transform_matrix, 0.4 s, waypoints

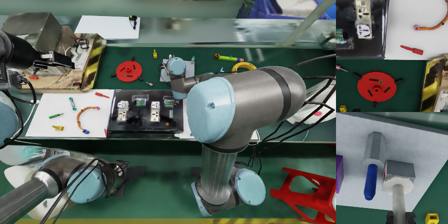R 678 -11 97, 69 9 -72, -13 99 0, 16. L 379 368 416, 48 1 -88, -1 100 0, 87. Camera 76 1 753, 38 0 -93, 1 -100 0
right matrix: -0.716 -0.128 0.686 0.678 -0.095 0.992 0.087 -0.011 -0.691 -0.003 -0.722 0.097; gripper: 0.016
left matrix: -0.878 -0.008 0.478 0.379 -0.005 1.000 0.007 0.368 -0.478 0.004 -0.878 0.416; gripper: 0.087

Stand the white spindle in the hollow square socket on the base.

right matrix: -0.714 -0.136 0.686 0.678 -0.100 0.991 0.092 -0.011 -0.693 -0.003 -0.721 0.097; gripper: 0.031
